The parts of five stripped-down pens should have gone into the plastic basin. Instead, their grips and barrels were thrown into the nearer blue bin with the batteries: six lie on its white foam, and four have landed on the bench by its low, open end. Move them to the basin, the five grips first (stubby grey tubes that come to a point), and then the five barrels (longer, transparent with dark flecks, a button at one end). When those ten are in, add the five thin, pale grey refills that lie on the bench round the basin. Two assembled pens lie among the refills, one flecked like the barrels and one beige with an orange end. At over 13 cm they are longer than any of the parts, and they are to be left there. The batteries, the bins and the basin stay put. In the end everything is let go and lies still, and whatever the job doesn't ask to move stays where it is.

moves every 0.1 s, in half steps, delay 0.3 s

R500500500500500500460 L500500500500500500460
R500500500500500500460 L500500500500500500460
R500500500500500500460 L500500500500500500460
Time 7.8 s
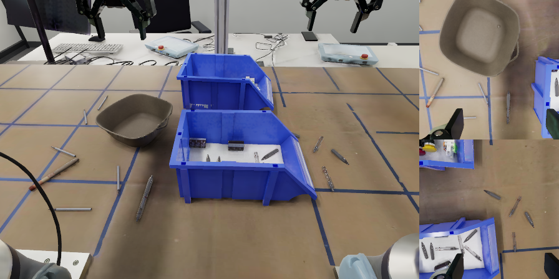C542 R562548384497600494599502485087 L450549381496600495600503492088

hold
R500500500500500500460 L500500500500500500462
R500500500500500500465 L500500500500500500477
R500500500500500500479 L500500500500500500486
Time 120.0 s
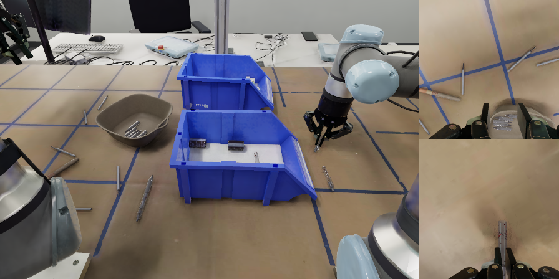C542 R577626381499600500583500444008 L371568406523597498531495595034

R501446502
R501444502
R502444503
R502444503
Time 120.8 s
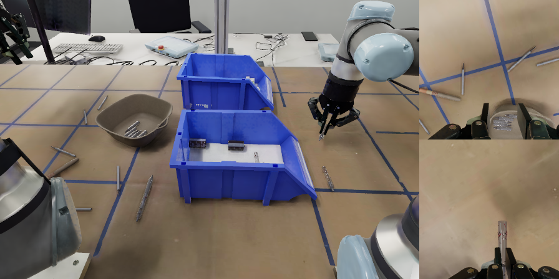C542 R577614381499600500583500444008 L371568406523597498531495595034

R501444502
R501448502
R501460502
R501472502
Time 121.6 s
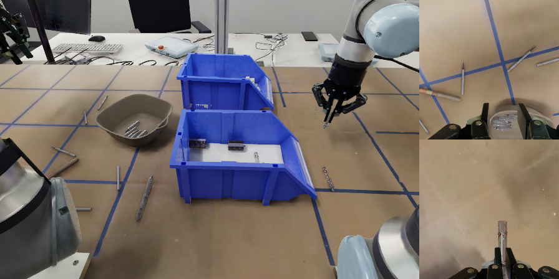C542 R577604381499600500583500444008 L371568406523597498531495595034

hold
hold
hold
hold
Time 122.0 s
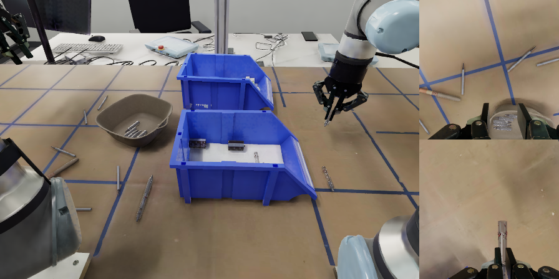C542 R577602381500600500583500444008 L371568406523597498531495595034

R495498506
R478488524
R449470552
R410448580500498500492
R367426606
R321406622
R276390627499496498492
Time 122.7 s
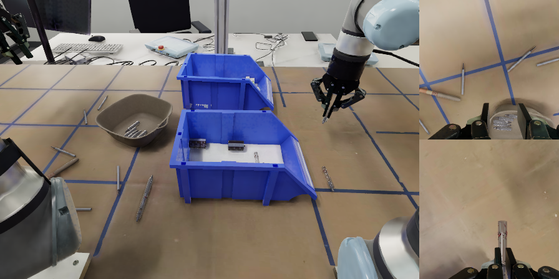C542 R575601384500600500583501444008 L371568406523597498531495595034

R314412597
R284404587
R258398571
R301418550
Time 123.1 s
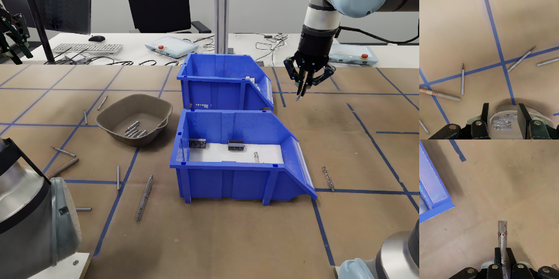C542 R557590398500600500583501444008 L371568406523597498531495595034

R270410537500498500492
R251406517
R298426507
R281422490500496500492
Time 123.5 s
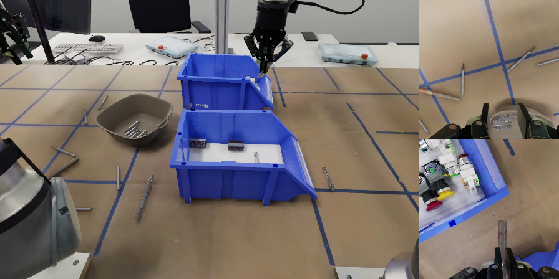C542 R531579408500600500584500445008 L371568406523597498531495595034

R282424475
R283426462
R304432457
R346448461
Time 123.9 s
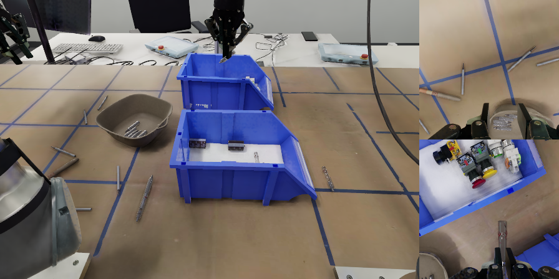C542 R505568410500600500584500446008 L371568406523597498531495595034

R397468470
R439482480
R469492488
R484498492
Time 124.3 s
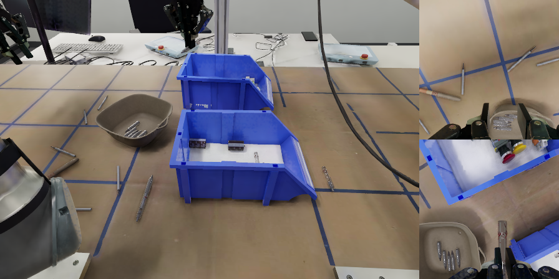C542 R481560406500600501585501447008 L371568406523597498531495595034

R492500496
R495502496
R498502497
hold
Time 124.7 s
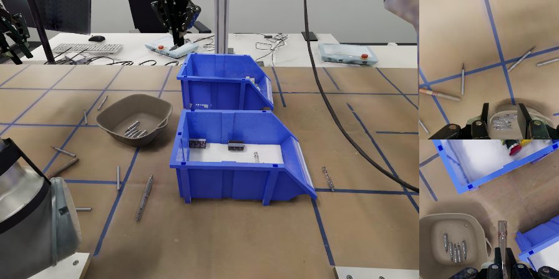C542 R476558404500600500585501447008 L371568406523597498531495595034

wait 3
R484526509
R442594529
R386690550500498500492
R394676547
R356752550
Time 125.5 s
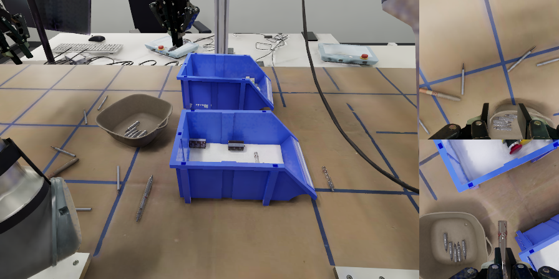C542 R475559404500600500585500447008 L371568406523597498531495595034

R390698535
R368754526500496500492
R400696515
R392724504
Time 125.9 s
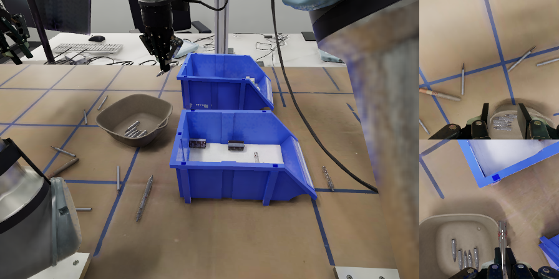C542 R462582409500600500585500447008 L371568406523597498531495595034

R409696497
R433648496
R456598497
R476552498
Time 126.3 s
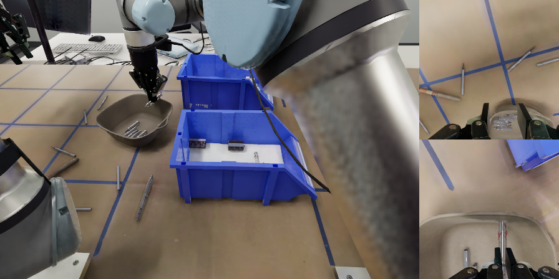C542 R449608411500600500586499448008 L371568406523597498531495595034

R487526499
R493510500
R497504502
hold
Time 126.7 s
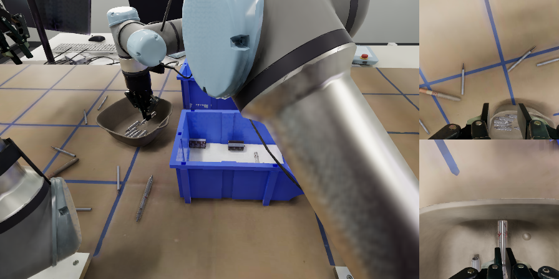C542 R442623411500600500586499449008 L371568406523597498531495595034

hold
hold
hold
hold
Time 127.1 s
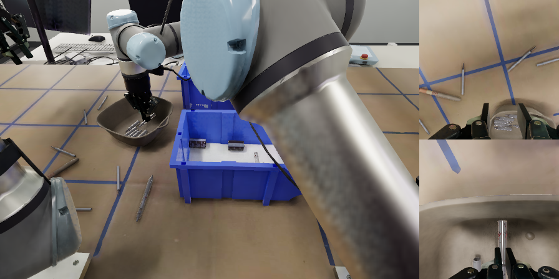C542 R442624411500600500586500449008 L371568406523597498531495595034

R502498499500500500518
R502496499500500500518
R502496499500500500518
R502496499500500500518
R500496500500500500513
hold
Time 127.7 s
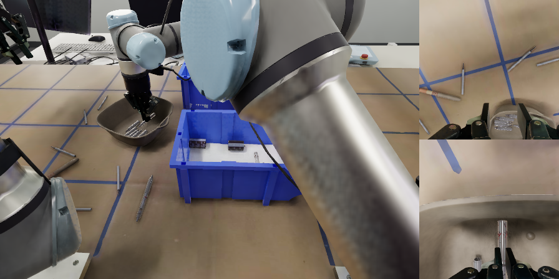C542 R442624411500600500586500449011 L371568406523597498531495595034

hold
hold
R510484500
R539440496500496500500
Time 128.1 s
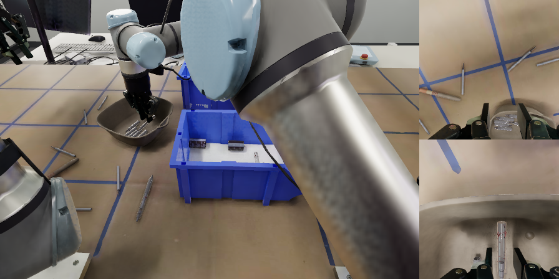C542 R442623411500600500586500449026 L371568406523597498531495595034

R582380488500490500500
R632318471500484500500
R676270447500480500500
R650310451500482500500
R671300426500480500500
R681306406500480500500
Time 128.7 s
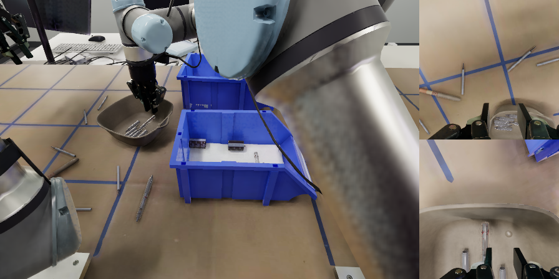C542 R450611410500600500588500452027 L371568406523597498531495595034

R646350419500484500500
R650356404500484500500
R636380405500484500500
R613404414498488501500
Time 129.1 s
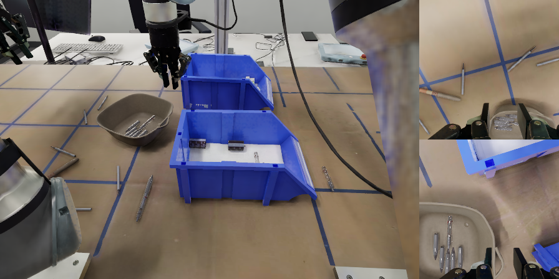C542 R470585402500600500591500459027 L371568406523597498531495595034

R580436437498490501500
R550462459
R526482478
R512494489
